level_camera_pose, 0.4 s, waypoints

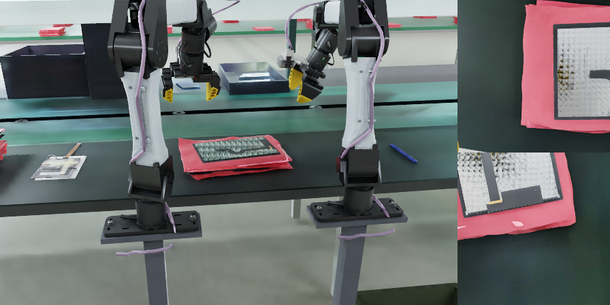R 196 329 1201, -47 88 7, -10 -13 99, 94. L -105 313 1097, -11 95 30, 96 3 26, 93. Camera 522, 0 40 92, 100 0 0
R549582550453588507490487599094 L474578524489595530596503526093

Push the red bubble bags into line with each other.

L472575528492595531597501524094
